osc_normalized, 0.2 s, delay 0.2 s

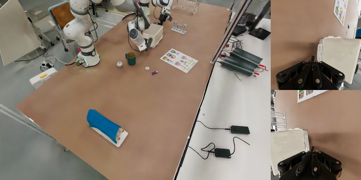R 357 -133 25, -2 63 -78, 1 -78 -63, 0. L 350 178 27, -2 -64 -77, 0 -77 64, 0. Camera 861 -1148 858, -32 50 -81, 86 50 -3

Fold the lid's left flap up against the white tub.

[0.000, -0.003, 0.000, 0.000, 0.000, 0.000, 1.00, 0.001, 0.001, -0.002, 0.000, 0.000, 0.000, 1.00]
